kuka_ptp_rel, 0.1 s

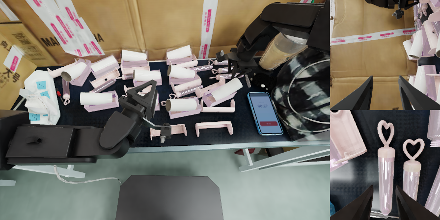R joints -77 26 104 -45 -36 67 23, 644 -245 23, -5 8 -100, 99 12 -4, 35. L joints 42 -44 -97 120 -55 15 -58, 458 62 165, 88 -48 5, 6 -1 -100, 40. Torso joints 77. Base. Camera 217 24 484, 48 1 -88, 2 -100 0

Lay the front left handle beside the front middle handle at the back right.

R: PTP_REL {A1 -1.40, A2 0.81, A3 0.00, A4 -1.28, A5 -2.70, A6 0.65, A7 2.60}
R: GRIP(35.5)
L: GRIP(40.4)
